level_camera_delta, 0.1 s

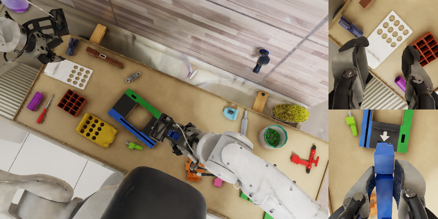R 24 874 111, -51 80 31, 50 -2 87, 22. L -323 852 360, 39 91 15, 36 0 -93, 38. Camera 1060, 0 98 21, 100 0 0

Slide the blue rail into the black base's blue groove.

R473518502490507485478 L500500500500500500501
